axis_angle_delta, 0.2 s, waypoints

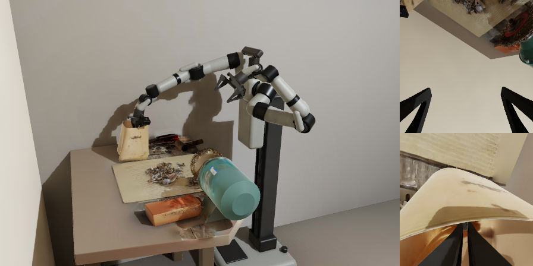R 625 -115 146, 20 9 -97, 94 24 22, 6. L 279 255 419, 79 -1 -61, -32 84 -44, 89. Camera 918 1698 806, -32 -88 -34, -94 34 0

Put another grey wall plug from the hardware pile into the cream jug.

right position: 0.1 0.2 -0.2; rotation: 0.37 -0.66 0.66 0.8; gripper: 1.9
left position: 0.0 0.0 0.0
